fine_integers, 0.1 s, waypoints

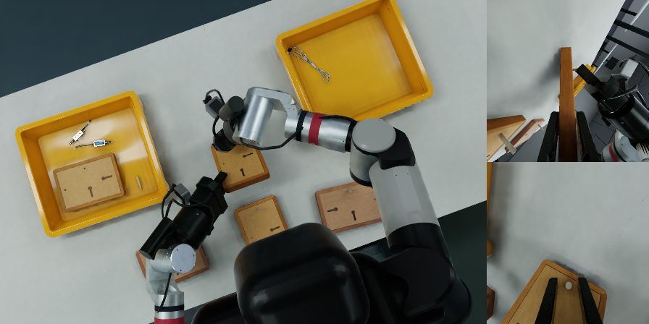R 390 -3 48, 1 28 -96, 35 -90 -26, 23. L 286 44 96, 52 -70 -48, 68 0 74, 21. Camera 253 -4 1294, 5 -1 -100, -34 -94 -1
38954,-338,4787,-28185,-5122,-924,2330,28582,4432,9591,17012,11845,391,2084

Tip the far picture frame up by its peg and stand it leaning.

39582,-1145,6875,-28211,-5193,-999,2512,28722,4391,9755,17022,11813,325,0
